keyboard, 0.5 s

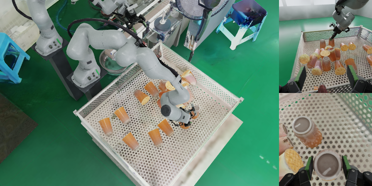R 355 1472 572, 58 80 16, 27 0 -96, 63. L 14 1203 1168, 56 19 -81, -82 -1 -57, 88. Camera 1399, 0 88 47, 100 0 0

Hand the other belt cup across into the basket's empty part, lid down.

R> f6 x41 L> a1 x1
